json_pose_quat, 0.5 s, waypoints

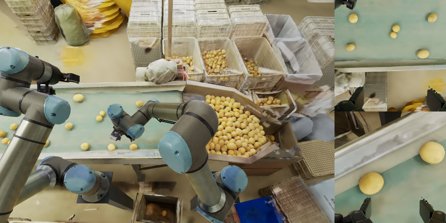R 288 202 84, 0 1 -100, 46 89 1, 71. L 374 399 508, 51 0 -86, 2 100 1, 88. Camera -177 -37 1145, 52 -1 -85, 0 -100 1
{"right": {"position": [0.288, 0.202, 0.084], "rotation": [0.002, -0.235, -0.972, -0.004], "gripper": 0.071}, "left": {"position": [0.374, 0.399, 0.508], "rotation": [0.263, 0.011, 0.965, 0.002], "gripper": 0.088}}

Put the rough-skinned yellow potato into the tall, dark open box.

{"right": {"position": [0.412, 0.202, 0.060], "rotation": [0.005, -0.261, -0.965, 0.000]}}
